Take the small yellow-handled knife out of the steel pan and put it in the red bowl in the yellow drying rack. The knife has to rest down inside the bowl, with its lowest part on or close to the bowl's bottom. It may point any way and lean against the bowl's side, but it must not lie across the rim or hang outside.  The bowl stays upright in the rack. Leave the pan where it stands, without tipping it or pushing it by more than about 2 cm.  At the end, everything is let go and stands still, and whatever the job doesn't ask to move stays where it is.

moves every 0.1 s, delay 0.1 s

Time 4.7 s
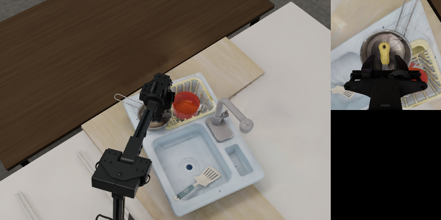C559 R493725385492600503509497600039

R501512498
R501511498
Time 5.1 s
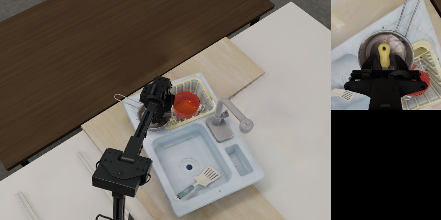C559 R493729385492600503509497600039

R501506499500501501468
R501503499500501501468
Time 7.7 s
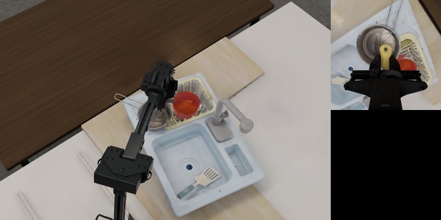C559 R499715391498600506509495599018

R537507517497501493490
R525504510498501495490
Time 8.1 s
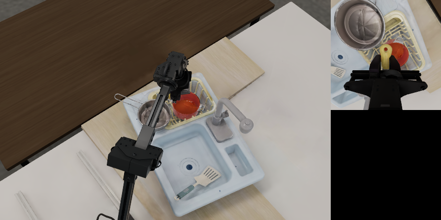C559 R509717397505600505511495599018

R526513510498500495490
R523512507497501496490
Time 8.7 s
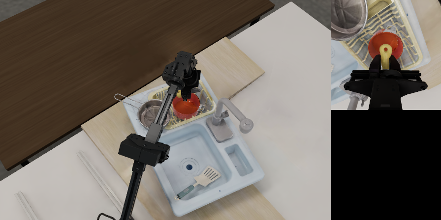C559 R516725402510599502511497599018

R506508498
R505506499
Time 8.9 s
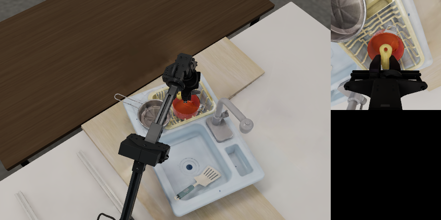C559 R516726402510599502511497599018

R506507498500501497490
R506508498
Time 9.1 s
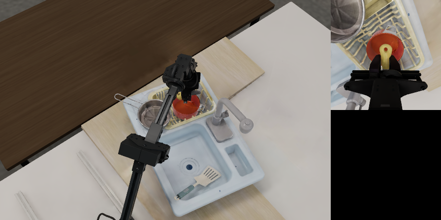C559 R516729402511599502510497599018

R505504498
R505499498
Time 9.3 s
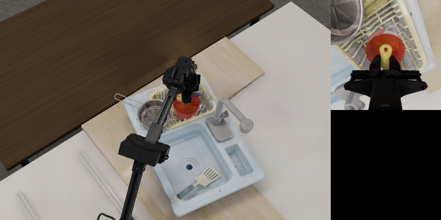C559 R517730402511599502510497599018

R504498498
R504498498
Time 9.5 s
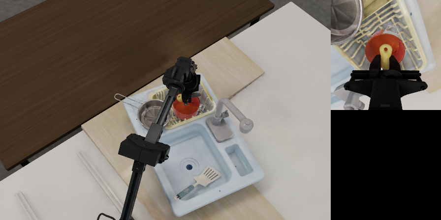C559 R517730402511599502510497599018

R504498498
R505498498
R504497498
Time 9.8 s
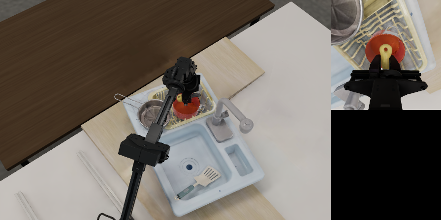C559 R516730402511599502510497599018

R504497498
R504497498
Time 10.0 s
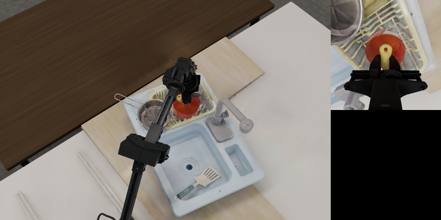C559 R516730402511599501510497599018

R505498498
R505498498
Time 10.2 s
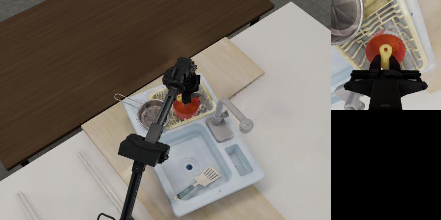C559 R516730402511599502510497599018

R505498498
R505498499
R505498498
R501509499499499499490
R498518500
R497518499
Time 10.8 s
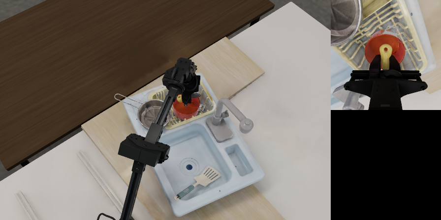C559 R517733402511599502510497599018

R498515499498499499490
R497512501
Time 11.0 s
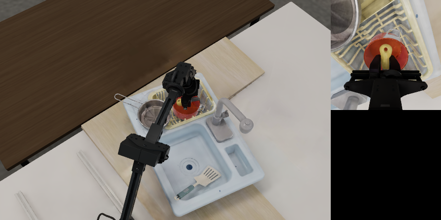C559 R516736402511599501510498599018

R496511501
R497509500
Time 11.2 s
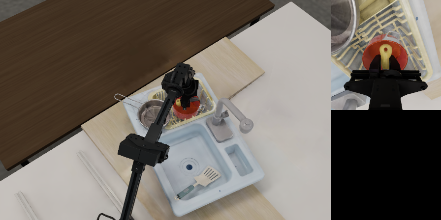C559 R515738402511599502509497600018

R499506499
R500506500499499499490
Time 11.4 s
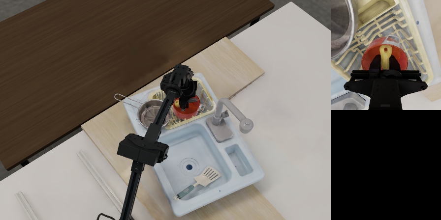C559 R515739402511599502509497600018

R500507500
R499508500
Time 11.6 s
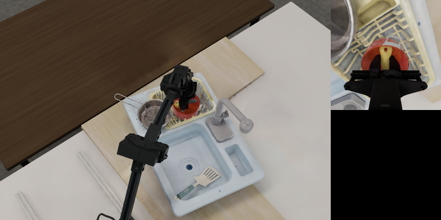C559 R515740402511599501509498600018

R498507501
R498506499499499499490
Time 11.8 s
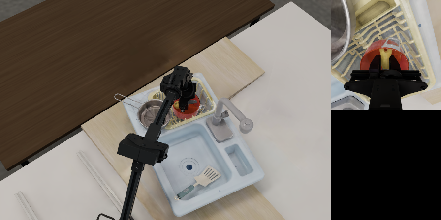C559 R514741402511599501508498600018

R500502500
hold
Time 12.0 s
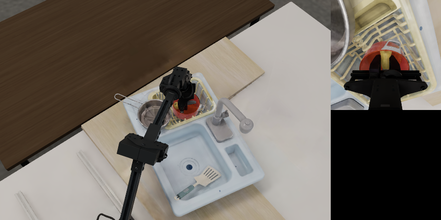C559 R514742402511599501508498600018

hold
hold
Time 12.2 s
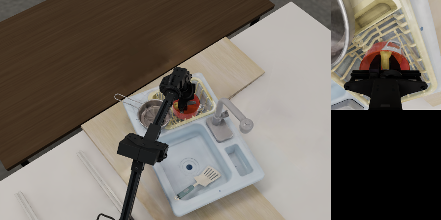C559 R514742402511599501508498600018

hold
R500500500500499499514
R500500500500499500513
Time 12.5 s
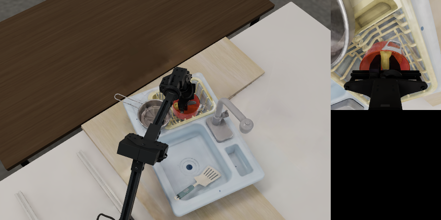C559 R514742402512599501508498600020

R500500500500499500509
hold
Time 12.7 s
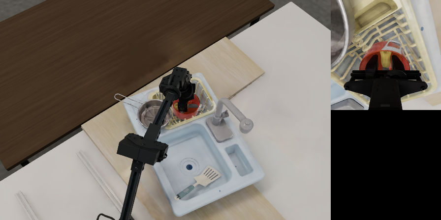C559 R514742402512599501508498600029

hold
hold
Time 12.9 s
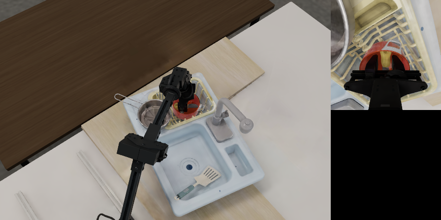C559 R514742402512599501508498600029

R501488500
R502476500
R503464499
R504455499
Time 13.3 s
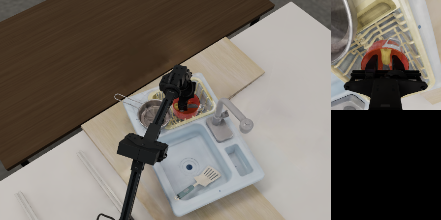C559 R514737402511599499508500600029

R504457500
R505464501
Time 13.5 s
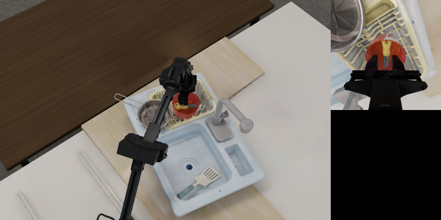C559 R514726402512599501508498600029

R504481499
R503497499
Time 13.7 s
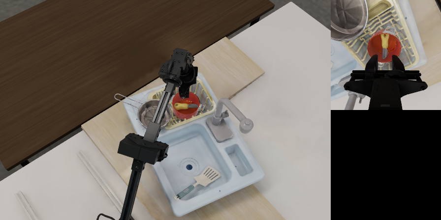C559 R514721403512599503507496600029

R502502498
R502501498
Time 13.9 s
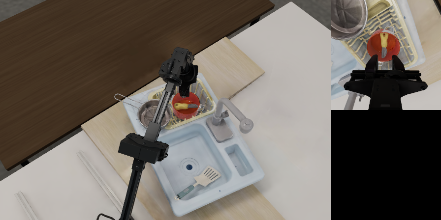C559 R514721403512599503507497600029

R502501498
R502500498
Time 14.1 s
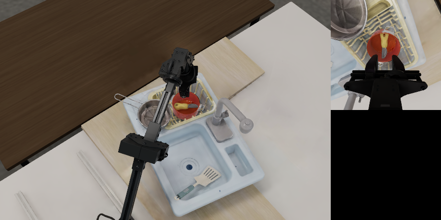C559 R514721403512599502507497600029

R502500498
R502499498
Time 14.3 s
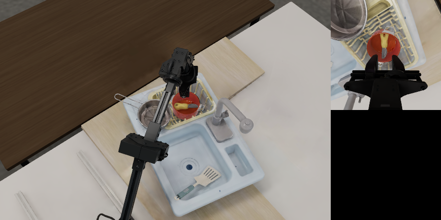C559 R514722403512599502507497600029

R502499498
R502500498
R502500497
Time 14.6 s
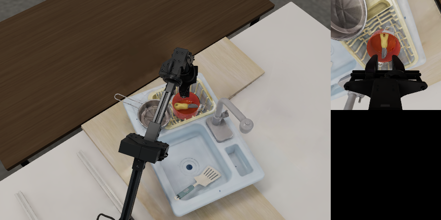C559 R514722403512599502507497600029

R502499498
R501499498
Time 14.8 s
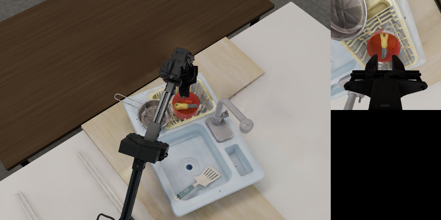C559 R514722403512599502507497600029

R502500498
R502499498
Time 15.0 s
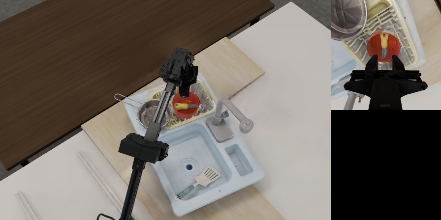C559 R514722403512599502507497600029

R502500498
R502499499
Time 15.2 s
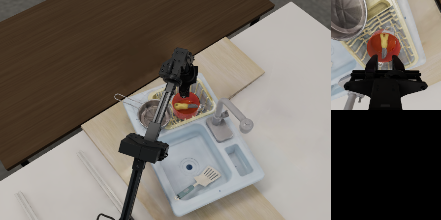C559 R514722403512599502507497600029

R502499498
R502499498
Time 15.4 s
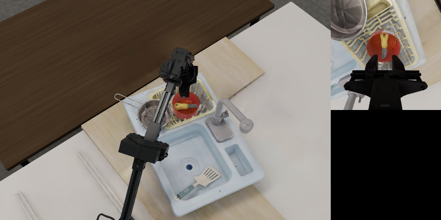C559 R514722403512599502507497600029

R502498498
R502499498
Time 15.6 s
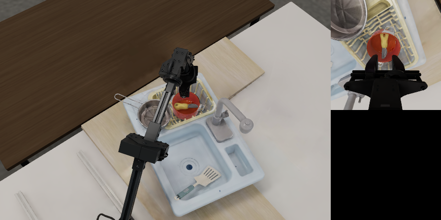C559 R514722403512599502507497600029

R502500498
R502499498
R502499498
done
